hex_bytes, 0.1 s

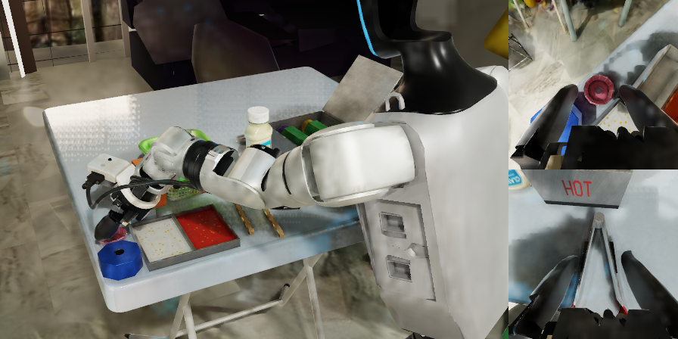R 247 545 965, -34 78 53, 84 1 54, 69. L -231 542 788, -58 79 20, 34 1 94, 56. Camera 571, 0 48 87, 100 0 0

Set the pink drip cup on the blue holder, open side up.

7FF8028077FD7FF7F51A37F380C80280080080042B
